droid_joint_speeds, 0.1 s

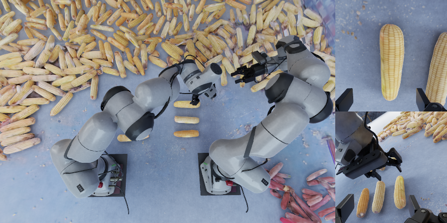R joints -41 46 8 -86 38 74 -115, 503 -452 253, -21 92 -33, 86 2 -50, 78. L joints -51 51 -3 -76 11 116 30, 435 -204 127, -1 23 -97, -100 -1 1, 88. Camera -9 -48 1165, 32 0 -95, -1 -100 0

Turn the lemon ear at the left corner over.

[0.00, 0.00, 0.00, 0.00, 0.00, 0.00, 0.00, 0.12, -0.01, -0.01, 0.00, 0.09, -0.01, -0.10, 0.00, 0.00]
